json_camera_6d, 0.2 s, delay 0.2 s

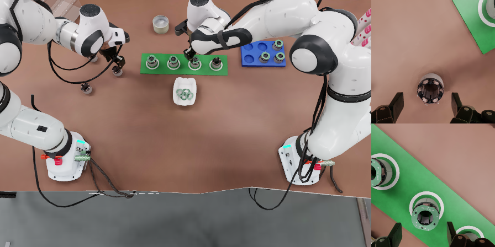R 52 -329 1219, -1 31 95, 76 -62 21, 63. L -343 -291 1205, -2 30 95, 83 53 -15, 64. Camera 1142, 1 -31 -95
{"right": {"position": [0.052, -0.329, 1.219], "rotation": [-0.654, -0.722, 0.226, 0.757, -0.620, 0.207], "gripper": 0.063}, "left": {"position": [-0.343, -0.291, 1.205], "rotation": [0.552, -0.792, 0.261, 0.834, 0.533, -0.146], "gripper": 0.064}}

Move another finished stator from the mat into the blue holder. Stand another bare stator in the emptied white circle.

{"right": {"position": [0.050, -0.331, 1.222], "rotation": [-0.654, -0.719, 0.234, 0.756, -0.620, 0.208], "gripper": 0.064}, "left": {"position": [-0.345, -0.285, 1.202], "rotation": [0.561, -0.786, 0.258, 0.827, 0.536, -0.168], "gripper": 0.064}}
